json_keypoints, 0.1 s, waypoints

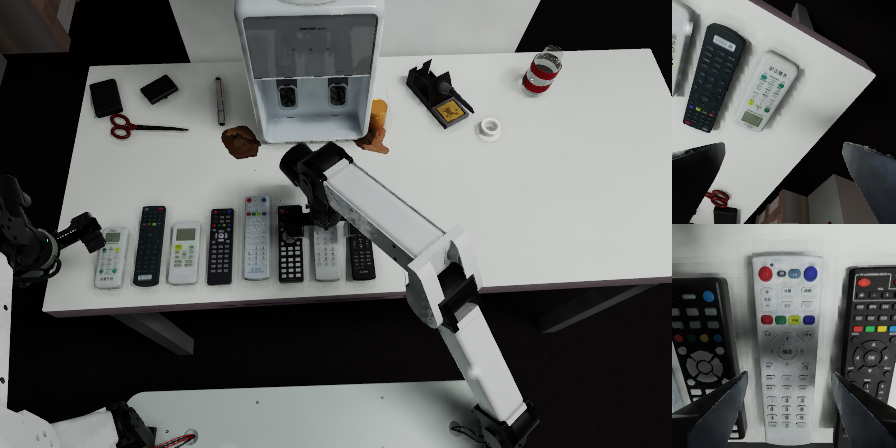R 364 -18 35, -2 -1 -100, 2 -100 1, 69. L 282 414 152, 27 10 -96, -49 87 -5, 87. Camera -3 -4 893, 41 -4 -91, -3 -100 3
{"right": {"points": [366.5, -16.0, 155.4, 363.5, 27.0, 34.9, 365.4, -62.2, 36.0]}, "left": {"points": [249.5, 401.7, 266.5, 255.5, 460.6, 149.1, 308.3, 367.2, 154.1]}}

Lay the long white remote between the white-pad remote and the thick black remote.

{"right": {"points": [362.4, -25.9, 188.0, 357.3, 25.9, 67.2, 359.9, -81.8, 69.0]}, "left": {"points": [249.1, 402.1, 266.6, 255.1, 461.0, 149.2, 308.5, 367.9, 154.4]}}
